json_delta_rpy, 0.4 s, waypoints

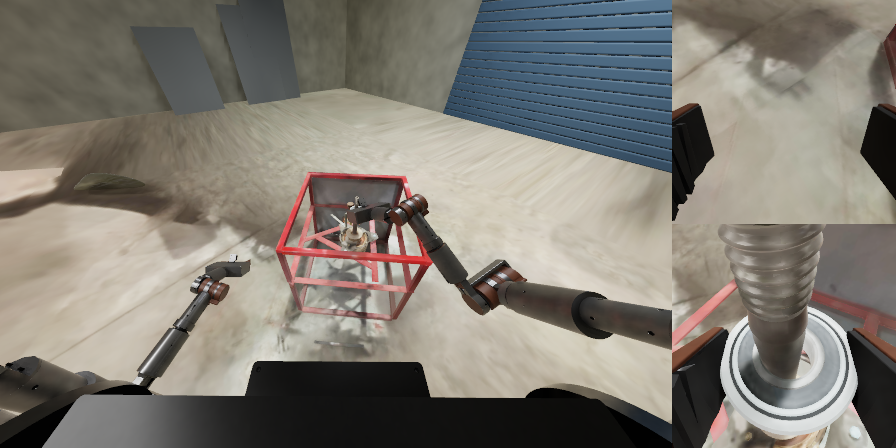R 770 -86 506, 76 31 -57, 38 -93 0, 52. L 668 468 265, 75 3 -66, 2 -100 -2, 72. Base. Camera 154 0 1030, 71 1 -70, 1 -100 0

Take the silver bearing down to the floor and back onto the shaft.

{"right": {"position": {"x": -5.1, "y": -6.4, "z": 105.8}, "rotation": {"roll": 0.0, "pitch": 1.2, "yaw": -0.3}, "grip": 0.15}, "left": {"position": {"x": 0.0, "y": 0.1, "z": 0.3}, "rotation": {"roll": 0.0, "pitch": 0.0, "yaw": 0.1}}}
